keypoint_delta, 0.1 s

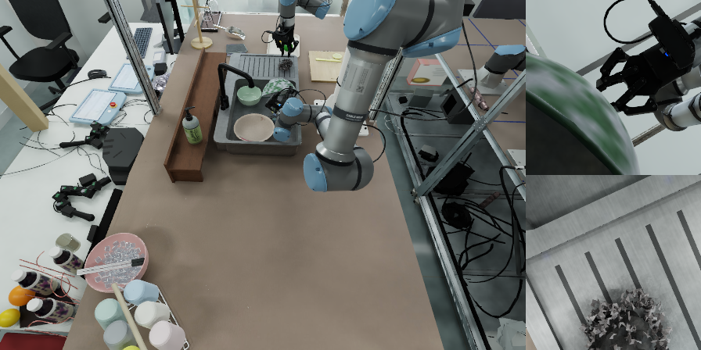R 135 830 1433, 4 100 9, -89 0 45, 35. L 142 838 1130, 18 -4 98, 49 -86 -13, 9. Camera 1003, 0 81 58, 100 -1 0

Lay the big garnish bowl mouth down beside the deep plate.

R500500500504500498496500502 L492506503512524498518508495
